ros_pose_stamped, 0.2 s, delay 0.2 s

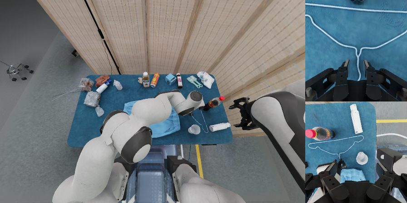R 355 -432 365, -1 2 -100, -100 2 1, 85. L 483 -319 45, 4 -20 -98, -98 -20 0, 30. Camera 231 -3 853, 38 0 -93, 2 -100 1
right_pose: {position: {x: 0.3549, y: -0.4317, z: 0.3650}, orientation: {x: -0.700, y: 0.714, z: 0.008, w: 0.003}}
right_gripper: {position: 0.0849}
left_pose: {position: {x: 0.4829, y: -0.3186, z: 0.0453}, orientation: {x: 0.770, y: -0.629, z: 0.079, w: 0.067}}
left_gripper: {position: 0.0298}

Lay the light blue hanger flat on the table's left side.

left_pose: {position: {x: 0.4788, y: -0.3165, z: 0.0331}, orientation: {x: 0.769, y: -0.631, z: 0.079, w: 0.067}}
left_gripper: {position: 0.0296}
